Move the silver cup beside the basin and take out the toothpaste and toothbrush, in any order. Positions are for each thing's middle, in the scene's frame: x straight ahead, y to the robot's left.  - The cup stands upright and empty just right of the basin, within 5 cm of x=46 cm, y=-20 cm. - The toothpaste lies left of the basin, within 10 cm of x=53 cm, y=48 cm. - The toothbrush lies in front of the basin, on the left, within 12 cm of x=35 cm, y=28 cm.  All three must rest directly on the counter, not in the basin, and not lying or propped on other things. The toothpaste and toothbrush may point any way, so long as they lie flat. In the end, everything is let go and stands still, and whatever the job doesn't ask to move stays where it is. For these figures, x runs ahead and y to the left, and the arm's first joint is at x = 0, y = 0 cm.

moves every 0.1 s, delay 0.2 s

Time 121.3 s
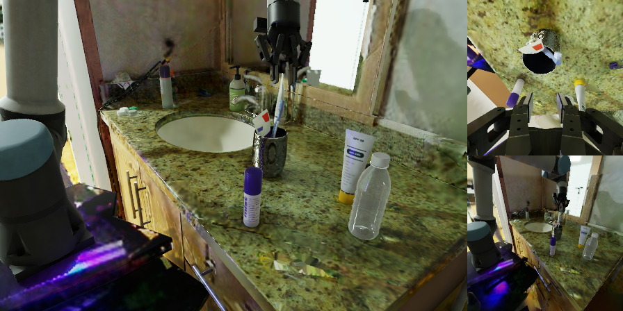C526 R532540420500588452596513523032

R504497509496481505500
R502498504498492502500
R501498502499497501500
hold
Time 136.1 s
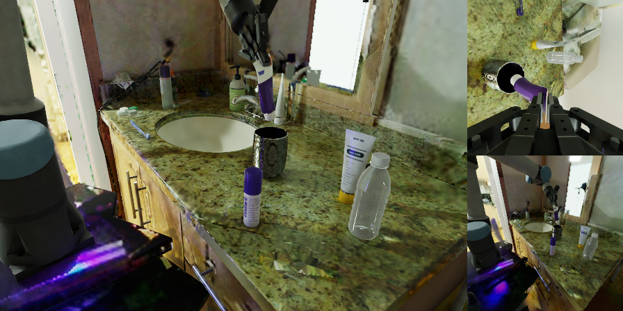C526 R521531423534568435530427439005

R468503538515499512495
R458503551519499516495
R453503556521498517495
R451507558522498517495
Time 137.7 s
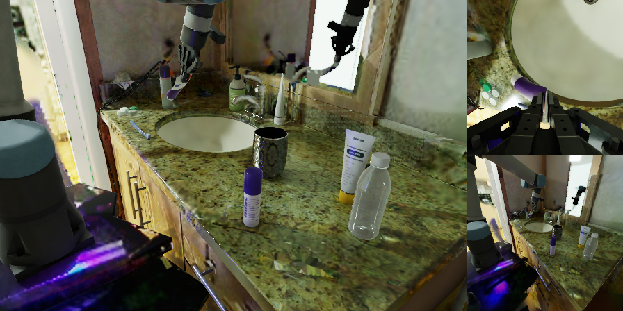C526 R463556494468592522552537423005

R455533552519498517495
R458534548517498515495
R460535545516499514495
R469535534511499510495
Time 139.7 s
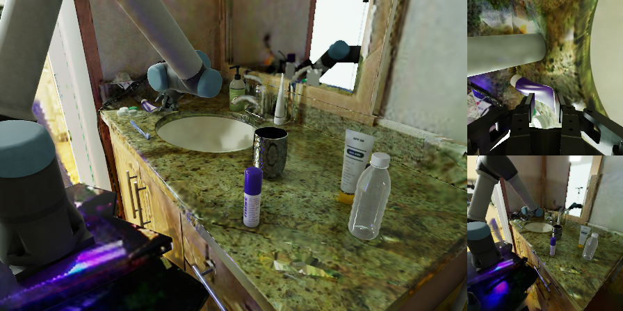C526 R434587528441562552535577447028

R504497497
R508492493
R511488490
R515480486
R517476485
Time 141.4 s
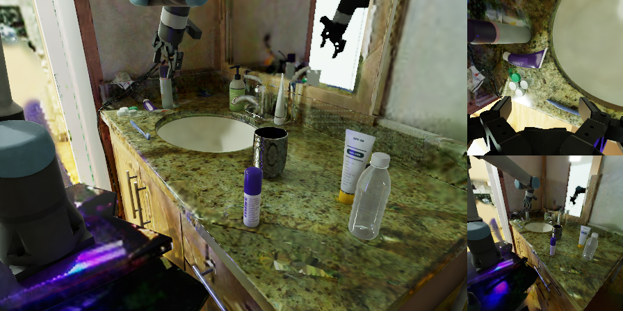C526 R445551506466590528559543431085

R500498500
hold
hold
hold
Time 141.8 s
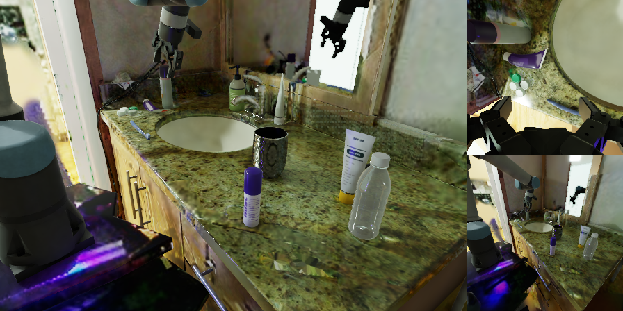C526 R445551506467590528559543431085

hold
hold
hold
hold
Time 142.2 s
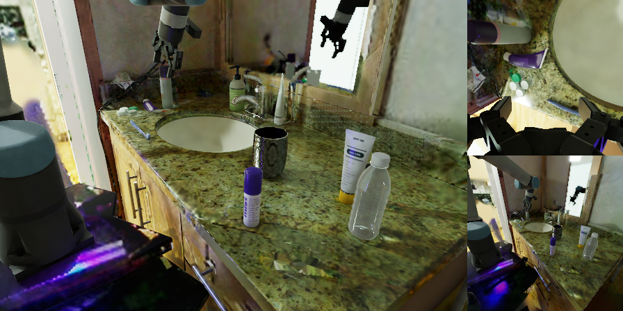C526 R445551506467590528559543431085

hold
hold
hold
hold
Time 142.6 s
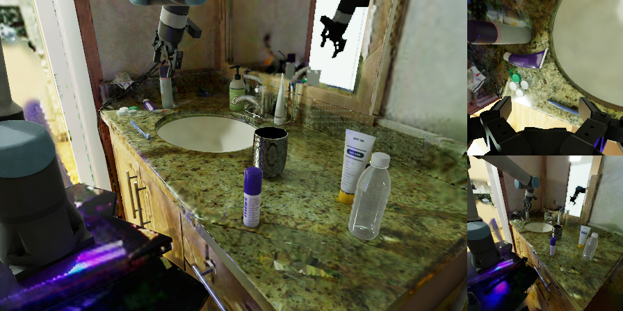C526 R445550506467590528559543431085

done
